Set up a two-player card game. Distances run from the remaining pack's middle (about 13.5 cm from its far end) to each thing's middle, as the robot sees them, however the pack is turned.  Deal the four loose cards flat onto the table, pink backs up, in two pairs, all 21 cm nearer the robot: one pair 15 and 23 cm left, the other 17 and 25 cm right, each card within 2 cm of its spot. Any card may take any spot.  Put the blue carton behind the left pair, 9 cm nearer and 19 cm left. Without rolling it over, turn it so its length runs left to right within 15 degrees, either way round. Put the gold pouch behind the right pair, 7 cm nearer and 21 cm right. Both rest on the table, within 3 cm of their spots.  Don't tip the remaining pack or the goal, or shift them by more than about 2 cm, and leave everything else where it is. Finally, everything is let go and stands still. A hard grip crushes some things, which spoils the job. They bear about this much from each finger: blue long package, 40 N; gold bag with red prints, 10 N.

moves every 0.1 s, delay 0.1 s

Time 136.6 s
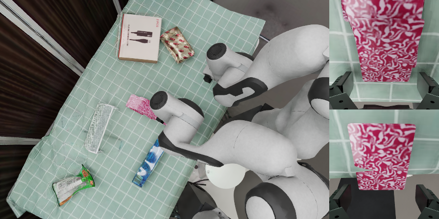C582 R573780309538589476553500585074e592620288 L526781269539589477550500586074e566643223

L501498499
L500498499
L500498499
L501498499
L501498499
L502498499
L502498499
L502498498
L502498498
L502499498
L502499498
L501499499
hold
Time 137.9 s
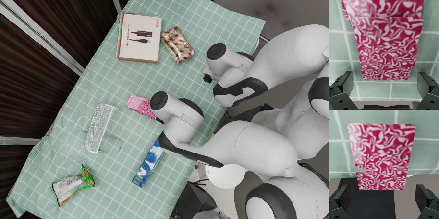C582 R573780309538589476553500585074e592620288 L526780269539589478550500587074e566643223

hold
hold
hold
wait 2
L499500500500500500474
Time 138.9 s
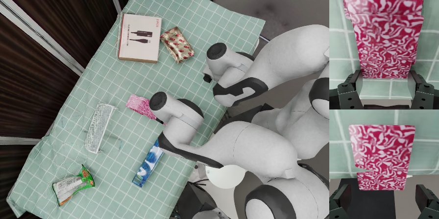C582 R573780309538589476553500585074e592620288 L526780269540589478550499587052e566642222

L501502499
L501502500
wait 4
R500495500 L499496501
R500490500 L499491501
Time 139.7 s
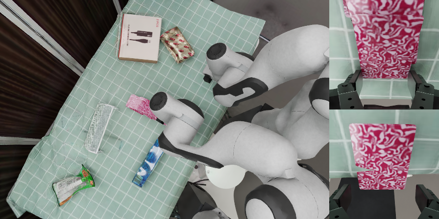C582 R573780309538589476553500585074e592620287 L527780269540589478550499587052e566642222

R499482501 L497482496
R499474501 L495473491
R499478503 L496475490
R500485504 L499480490
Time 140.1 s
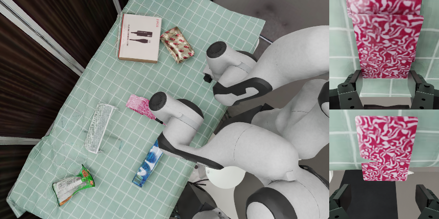C582 R573776308538589474553501585074e596619286 L525777269539590479550498587052e566641221

R502493505 L502487491
R505498505 L501491492
R507501505 L500493493497500501490
R507501505 L499493493497501501490
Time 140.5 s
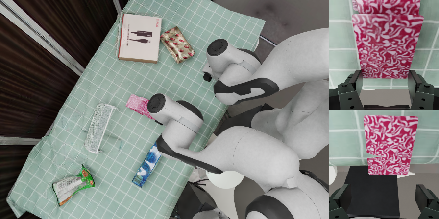C582 R571773308537589474553502585074e601618284 L526775268540589480550497587052e565639218

R505501504 L500494495
R504501504 L500495497
R502501503 L501496498
R501500502 L501498499
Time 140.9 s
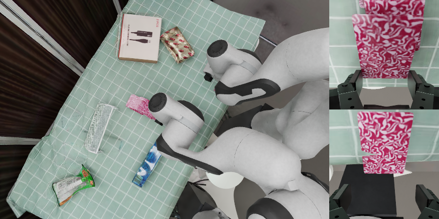C582 R573773309539589476553500585074e601618284 L525774267539589478550499586052e565638218

R499500501
hold
hold
hold
hold
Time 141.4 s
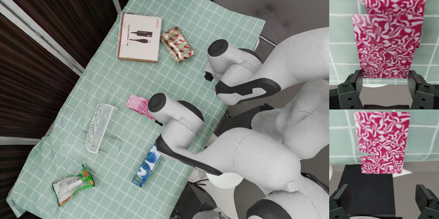C582 R573773309538589476553500585074e601618284 L526773266540589478550499587052e565637217

hold
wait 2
R488501491 L504501486
R476501484500498500500 L508501472
R474501482 L509500470
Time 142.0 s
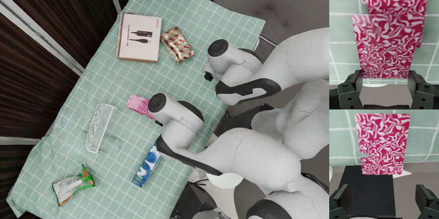C582 R572773309538590477553500585074e601618284 L526773265540589477550500587052e565637216

R466501477 L509499464
R461501475499498499500 L508499460
R456502474499497499500 L507499456
R454503473498496498500 L502499453503501499490
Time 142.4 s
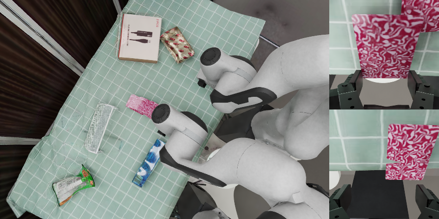C582 R564772303537590479551499586074e599618282 L528774254539589475550502587052e566633211

R454505472498496497500 L498499452503502499490
R454507472497496496500 L494499453504502498490
R454509471497496495500 L487500456504502498490e487485478
R454510470497496495500 L483501458504502499490e490489484
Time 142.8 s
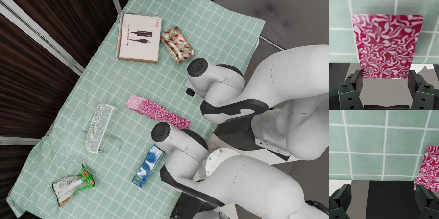C582 R552771296536591481547500589074e596619280 L527773239539588474550503587052e563628203

R454511469497496495500 L478502460504503500490
R454511468497496495500 L474502461504503501490
R454511468497496495500 L473503462504503501490
R454511467497497495500 L472503463503503501490
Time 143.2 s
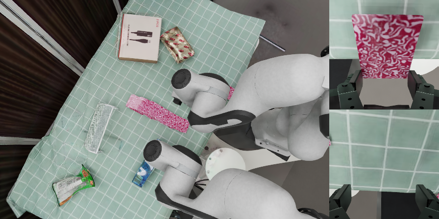C582 R541771288537592484542499591074e588620279 L522773225540588475551502586052e561626200

R456513466496498495500 L472504465503503501490
R460514467496499495500 L474505470503502501490
R465515470496500495500 L475505475503502501490e492502509
R470516474496500495500 L477504480503501501490e493503510
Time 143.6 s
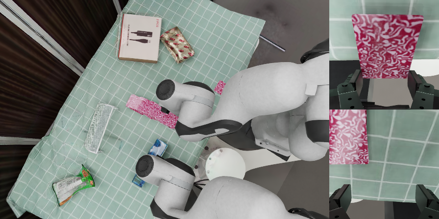C582 R529772281538591485539499592074e581622278 L516774214540588474552501586052e559625200

R478514479496501495500 L481503487503501501490
R484516480497501495500 L482505490502502502490
R488518481497501495500 L483507491502502502490
R490519481497501496500 L484509492502503503490
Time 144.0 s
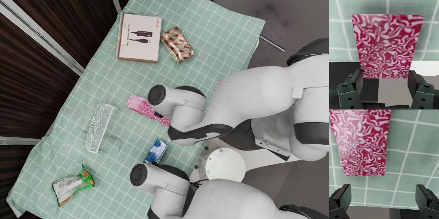C582 R524773278538591485539499592074e576624277 L513775209542588476551500586052e556625201

R491519481496501496500 L485509493502503502490e494505513
R491518482496501497500 L487508495502502502490e496505513
R492519484497501497500 L489509498502502502490
R493520485497501498500 L489510500502501502490
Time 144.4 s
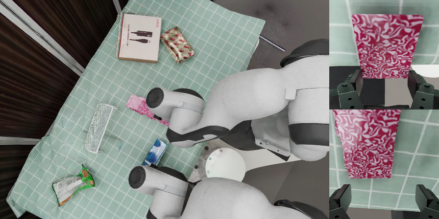C582 R524775276540591485539498592074e574626277 L512777207541588475552500586052e554626203

R494520486497501498500 L490510502502501503490
R494518486497501498500 L490508504503501502522
R494516487497501497500 L490505506503501502522
R494514487497501498500 L490504507504500502522
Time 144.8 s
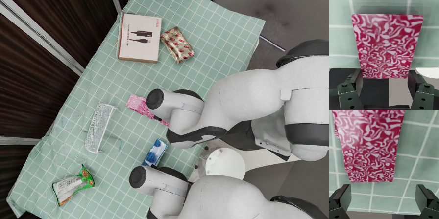C582 R524777276540590485539498592074e572626277 L512779205541587473553501585058e553627205

R493513487497501498500 L489503508504500502510
R493512487497501498500 L489503508504500503500
R493512487497501498500 L489503508504500503500
R494512490497500498500 L490502506503500502500
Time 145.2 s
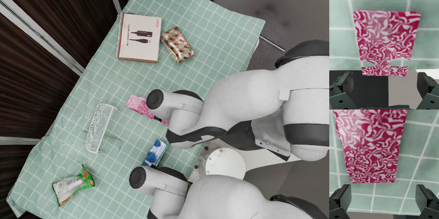C582 R524778275540590484539499592074e571627277 L511780206540588475552500585074e552627205

R496510494 L493501503
R499507498 L495500501
R500503500 L497500499
L498500498
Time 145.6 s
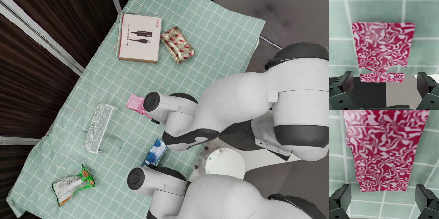C582 R523781272541589482540500592074e567629277 L510780208540589478552498585074e552627206

R501496501 L499500497
R501495502 L500500498
R502496502
R502496502
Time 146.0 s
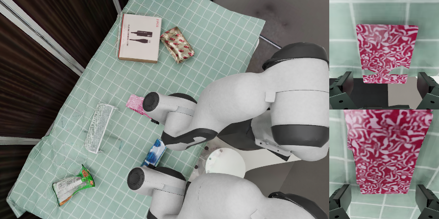C582 R522782272542589482539500592074e566630277 L509780207539589477552499585074e552627207

R502496502
R502496502 L502499501
R502496501 L502499501
R502496501
R503497501
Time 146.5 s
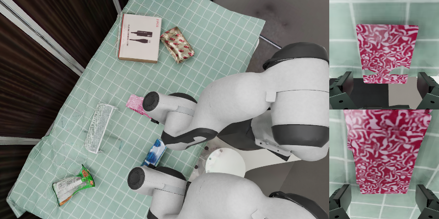C582 R522781273541589482539500592074e567629277 L509780207539589476553500585074e553628207

R503498500
R504499500
R504500500
R503501500
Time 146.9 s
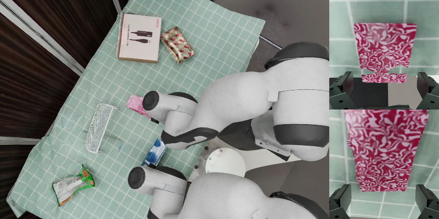C582 R522780273541589482539501592074e567629277 L509780207539589476553499585074e553628207

hold
hold
hold
hold
